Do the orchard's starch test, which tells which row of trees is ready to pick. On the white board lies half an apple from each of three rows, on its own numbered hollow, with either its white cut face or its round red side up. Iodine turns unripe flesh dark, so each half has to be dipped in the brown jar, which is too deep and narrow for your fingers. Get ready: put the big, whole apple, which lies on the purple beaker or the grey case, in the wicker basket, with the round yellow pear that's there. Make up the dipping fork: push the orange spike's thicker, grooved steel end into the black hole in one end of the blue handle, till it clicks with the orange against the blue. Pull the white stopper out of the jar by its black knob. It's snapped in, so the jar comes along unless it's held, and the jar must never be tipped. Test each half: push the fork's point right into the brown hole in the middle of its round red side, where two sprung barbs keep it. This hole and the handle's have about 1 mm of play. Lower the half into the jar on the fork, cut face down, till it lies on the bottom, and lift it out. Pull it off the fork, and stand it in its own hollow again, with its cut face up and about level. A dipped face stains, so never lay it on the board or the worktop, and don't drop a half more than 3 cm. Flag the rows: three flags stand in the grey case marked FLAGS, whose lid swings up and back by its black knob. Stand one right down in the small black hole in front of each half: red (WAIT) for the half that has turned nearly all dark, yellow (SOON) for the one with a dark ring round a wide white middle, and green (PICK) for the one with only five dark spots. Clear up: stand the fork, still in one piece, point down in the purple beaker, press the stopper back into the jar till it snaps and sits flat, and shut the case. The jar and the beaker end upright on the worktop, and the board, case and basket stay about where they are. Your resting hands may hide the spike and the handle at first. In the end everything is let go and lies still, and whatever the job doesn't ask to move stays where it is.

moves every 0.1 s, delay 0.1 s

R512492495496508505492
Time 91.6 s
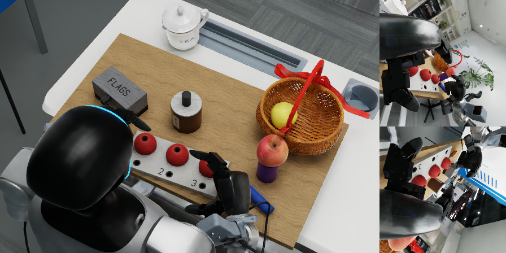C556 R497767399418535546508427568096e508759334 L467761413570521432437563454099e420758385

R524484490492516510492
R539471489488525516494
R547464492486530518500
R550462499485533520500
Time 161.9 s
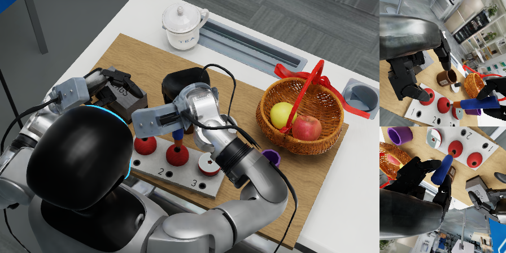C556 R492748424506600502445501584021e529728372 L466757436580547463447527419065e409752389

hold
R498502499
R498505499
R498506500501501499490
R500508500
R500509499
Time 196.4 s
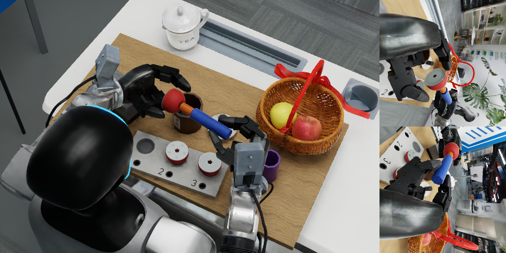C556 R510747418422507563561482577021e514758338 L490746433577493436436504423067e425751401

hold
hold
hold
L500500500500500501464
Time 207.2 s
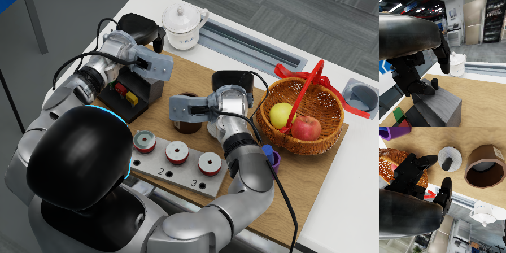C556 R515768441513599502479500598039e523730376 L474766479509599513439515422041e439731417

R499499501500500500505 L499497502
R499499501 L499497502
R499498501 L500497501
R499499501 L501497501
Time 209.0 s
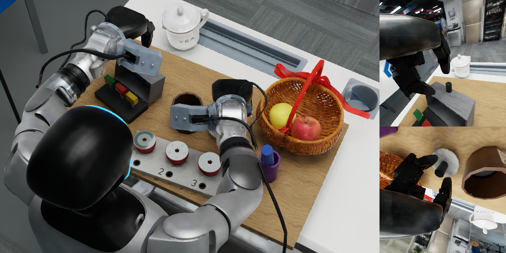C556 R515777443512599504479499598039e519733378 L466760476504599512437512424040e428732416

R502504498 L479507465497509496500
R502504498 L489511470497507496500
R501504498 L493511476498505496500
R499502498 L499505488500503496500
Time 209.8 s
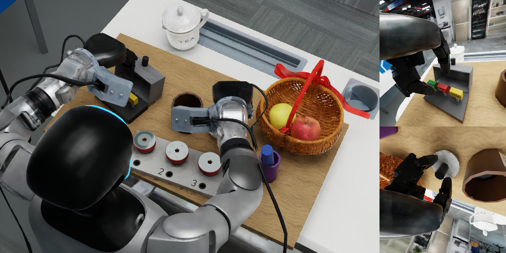C556 R516778443513599504478499598040e519733378 L458766462508599507428511432040e412737409

L497499501
L497500501
L498500500
hold
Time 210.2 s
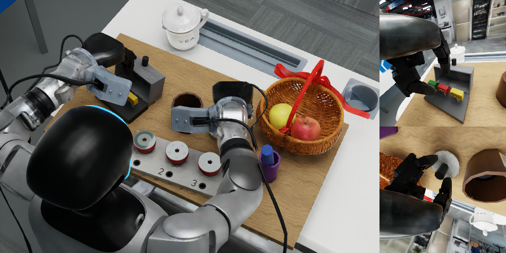C556 R516778443513599504478499598040e519733378 L457766462509599507429511431040e412737408

hold
hold
hold
R501500500500500500465 L500512501499498500493
R501500500500500500465 L501523503499496499493
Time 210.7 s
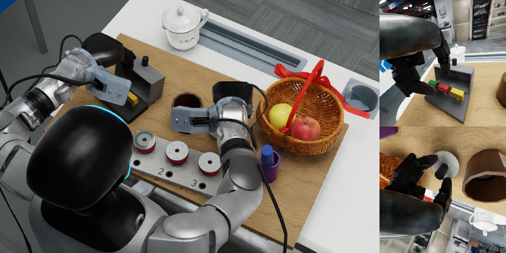C556 R516778443513599504478499598033e519733378 L457766462510599507429512431039e412738408

R500500500500500500475 L502529504499496499495
R501500500500500500491 L502530502
R501500500500500500491 L501520500
R500500500500500500491 L501510499
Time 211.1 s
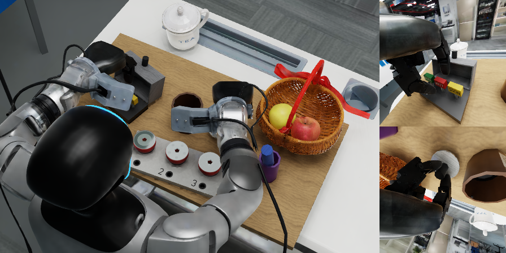C556 R516778443513599504478499598019e519733378 L458774463512599506432512427036e414740408

R501490500 L501504499
R501480499 L501503498
R501465495501498500490 L501503498
R501454492501496501490 L502503498
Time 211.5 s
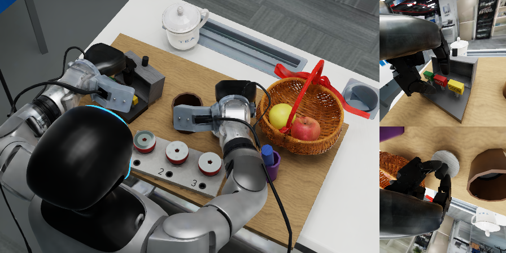C556 R517775441514599502479501598019e522731377 L457775464511599506432512427036e415740408

R499442491501494501490 L502502499
R495435491501493502490
R476449504501492502490
R460467516501491503490
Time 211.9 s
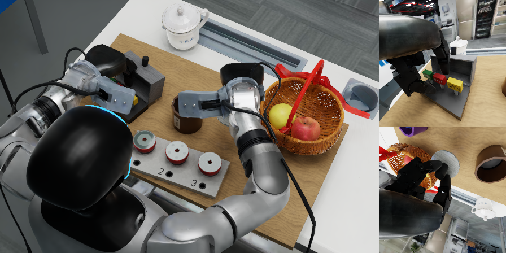C556 R519756438515599503474501596019e528724374 L458776463510599506432511428036e415741408

R451497523501493502490
R457518523500496501490
R466524520
R477519517501500499490
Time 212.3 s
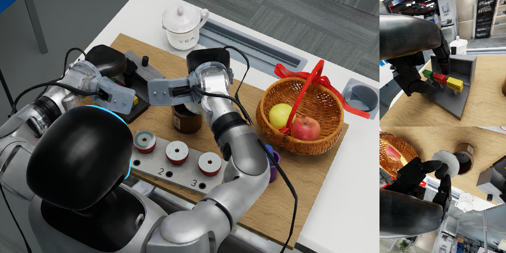C556 R501756445511599503464501593019e520722381 L458776463510599506432511428036e415741408

R491508511
R498501506
R501497503
R499496503
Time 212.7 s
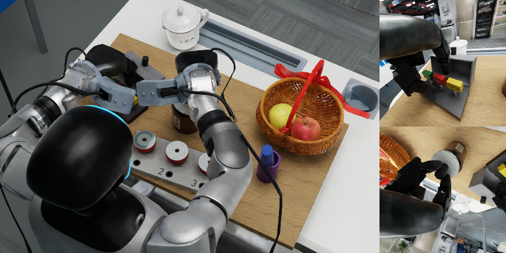C556 R497760448511599502465502593019e514724384 L458776463511599506432512428036e415741408

R499496503
R499497502
R499498501
R498498501
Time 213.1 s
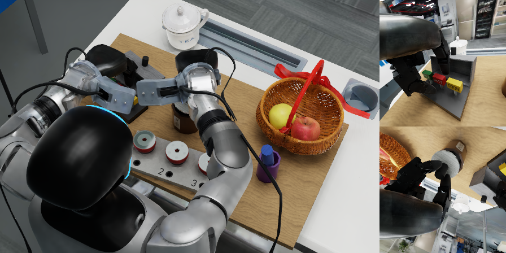C556 R497760448512599503465501593019e514724384 L458776463511599506432512428036e415741408

R499498501
hold
hold
hold
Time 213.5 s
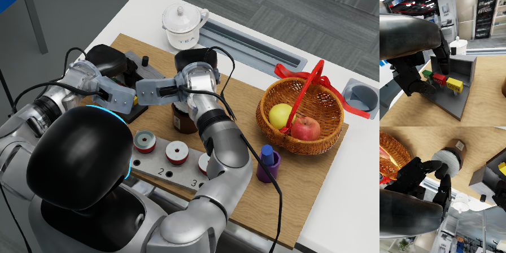C556 R497760448512599504464501593019e514724384 L458776463511599506432512428036e415741408

hold
R500503501
R500506502
R500506502501500500490
R501508501
R501510500
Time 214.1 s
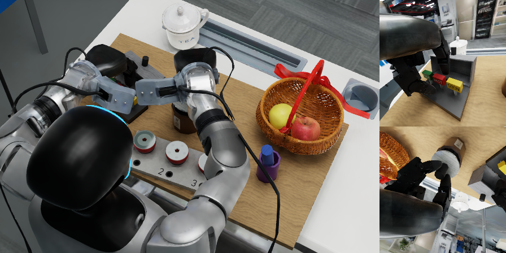C556 R496760449512599505464499593019e513724385 L458776463511599506432512428036e415741408

R501510499
R501510499
R501511498
R502511498
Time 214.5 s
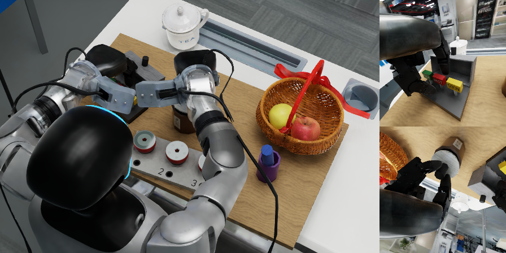C556 R496762450511599506464498593019e512725385 L458776463511599506432512428036e415741408

R502511497
R502512496497501499490
R501512495496501499490
R502512494496501499490
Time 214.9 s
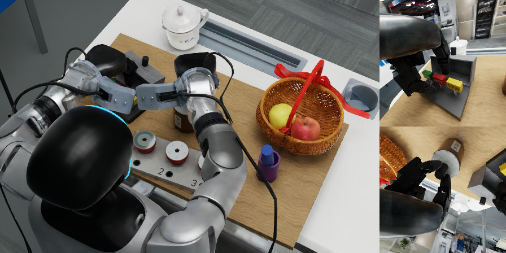C556 R496764450512599506464499593019e511726385 L458776463511599506432512428036e415741408

R502511494497500500490
R501512494496500500490
R502514493496500500490
R500500500500500500490
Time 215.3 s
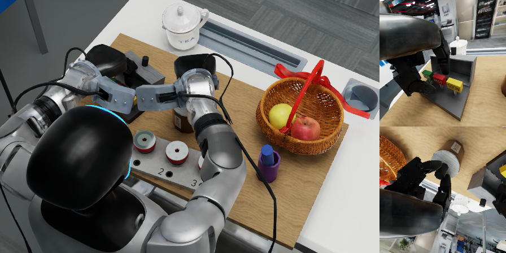C556 R496765449512599505464499593019e511726385 L458776463511599506432512428036e415741408

R500500500
R501502499
R501502499
R501502499
R501502499499500500528 L500500500500500500466
R501502499499501500528 L500500500500500500466
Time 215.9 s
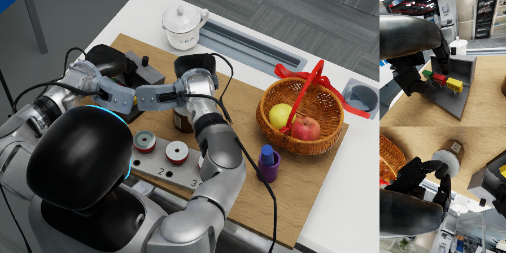C556 R496765450512599506464499593020e511726385 L458776463511599506432512428024e415741408

R502502499499501500521 L500500500500500500479
R500501499500500500514 L500500500500500500493
R500491499500500500510 L500500500500500500493
R500481498500500500508 L500500500500500500493
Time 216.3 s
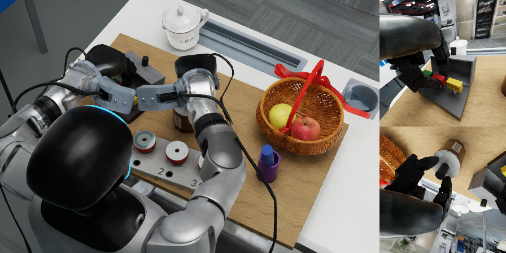C556 R497765449512599506464499593034e512726384 L458776463511599506432512428010e415740408

R505472486502505505507 L500493500
R509468475506510511506 L500485500
R513466459510516518505 L500478498500501501494
R512465450513518522505 L500473497500501501494
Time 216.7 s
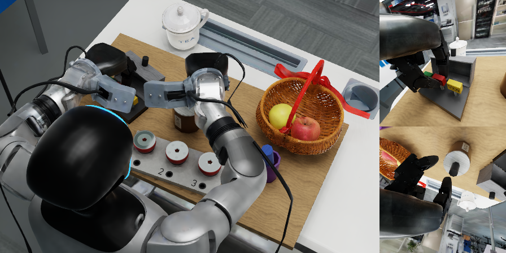C556 R502757443507599508474494596037e522725378 L458773463510599506431511428010e414740408

R515466444514519523505 L500476480495508506494
R517467444516517524505 L500481465490515512494
R522474444515514523505 L504485449487523515494
R526479444515511523505 L507489440485527517494
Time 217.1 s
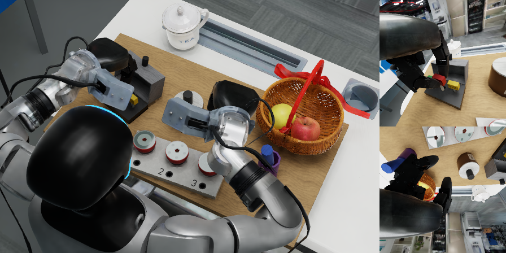C556 R510750423483596520502480598037e534731358 L458765455500600499423499437010e411736408

R530482446515508521505 L519491438487528511494
R532481448516505520505 L528493441490526505494
R541479456516499518505 L537494447493524498494
R550479463515493517505 L540495450494523495494
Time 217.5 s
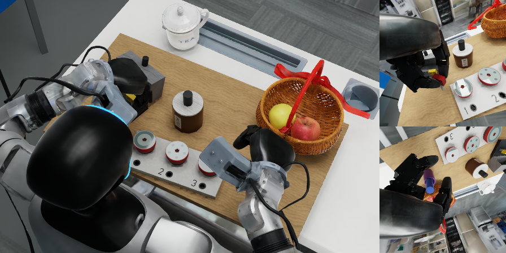C556 R521750401459585532521474594037e534737330 L466762435486598488407483467010e411735409

R538491478513483519505 L542496452495523494494
R519505487512476522505 L542497453496523494494
R496518491508478520505 L545503458499526494494
R484526489503483515505 L547508463502528494494
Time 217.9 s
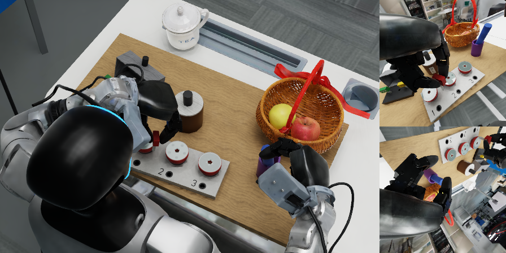C556 R531748395434567534511464593037e531739324 L482760418492599486400491496010e421739411

R486518491500491508505 L546519472504527494494
R494507495500496503505 L543528478504526494494
R499501496 L533530484503521496494
R499500497 L525527486502516497494
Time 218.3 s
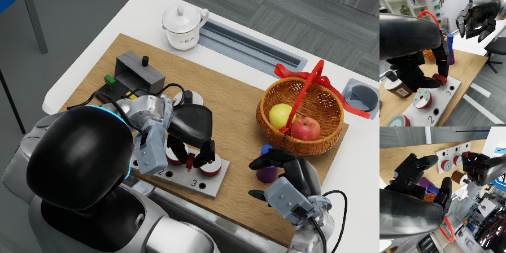C556 R528754393424559527504463593037e529743327 L499765408498600493404500528010e434741412

R499500497 L512517491501509499494
R499500498 L504509496500504500494
R500500498 L500502498
L501500498
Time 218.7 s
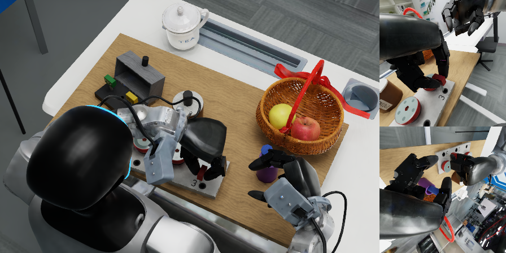C556 R528754393424559527504463593037e529743326 L504771406498600495408500538010e439742411

L501499498
L501500498
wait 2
L502502498
L504504498
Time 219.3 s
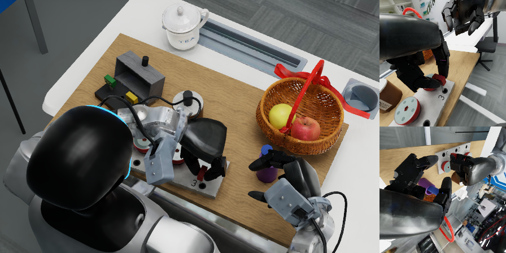C556 R528754392424559527504463593038e529743326 L504771406498600495408501539010e439742411

L503504498
L501505500
L500506500
L500508500
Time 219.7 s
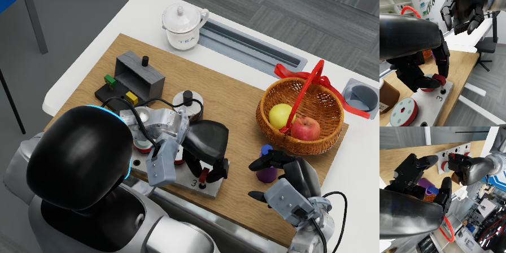C556 R528754392424559527504463593038e529743326 L505772405499600494408501539010e440742410

L500509500
L499510500
L499510499
L497509499
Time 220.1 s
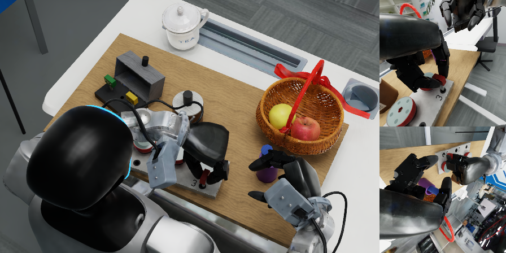C556 R528754392424559527504463593038e529743326 L505774405499600495408501539010e440742410

L500500500
L500500500
hold
hold
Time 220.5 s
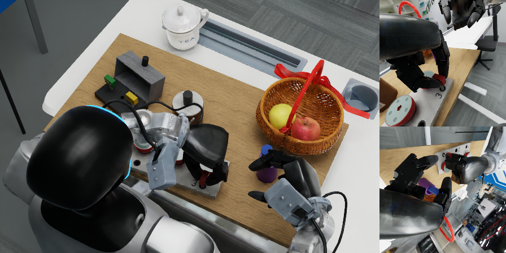C556 R528754392424559527504463593038e529743326 L505775405498600495408500539010e440743410

hold
L500503500
L499505500
L499506500
L497507500501500502494
